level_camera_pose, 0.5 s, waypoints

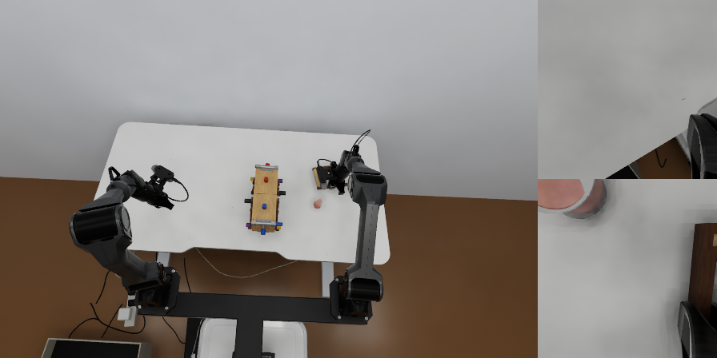R 293 1186 593, -13 99 -2, -16 0 99, 8. L -330 1009 430, 22 97 8, 83 -14 -54, 0. Camera 1200, 2 89 46, 100 -2 0
R573796398487599498484500599008 L417752358522597508583486446000

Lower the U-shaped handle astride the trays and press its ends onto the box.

R573784397487599498485500599000 L418752358522597508583486446000
